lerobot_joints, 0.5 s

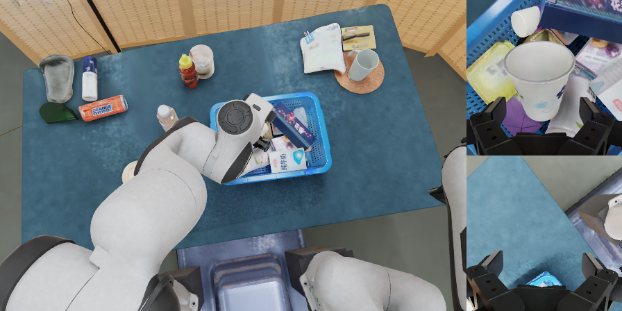R joints -24 -53 -13 -150 -10 98 55, 213 -441 369, 1 0 -100, -76 65 -1, 85. L joints -4 7 -32 -141 5 160 -39, 436 -68 144, 18 -16 -97, -70 -71 -1, 78. Camera 152 25 1044, 25 -4 -97, -16 -99 0
{"right_j1.pos": -24.4, "right_j2.pos": -52.9, "right_j3.pos": -12.6, "right_j4.pos": -150.2, "right_j5.pos": -10.2, "right_j6.pos": 98.1, "right_j7.pos": 54.7, "right_grip.pos": 100, "left_j1.pos": -3.8, "left_j2.pos": 6.6, "left_j3.pos": -31.6, "left_j4.pos": -140.8, "left_j5.pos": 4.9, "left_j6.pos": 160.0, "left_j7.pos": -39.1, "left_grip.pos": 92}

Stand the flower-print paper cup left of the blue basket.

{"right_j1.pos": -24.4, "right_j2.pos": -52.9, "right_j3.pos": -12.6, "right_j4.pos": -150.2, "right_j5.pos": -10.2, "right_j6.pos": 98.1, "right_j7.pos": 54.7, "right_grip.pos": 100, "left_j1.pos": -6.5, "left_j2.pos": 13.2, "left_j3.pos": -27.8, "left_j4.pos": -137.6, "left_j5.pos": 11.7, "left_j6.pos": 162.0, "left_j7.pos": -43.9, "left_grip.pos": 91}
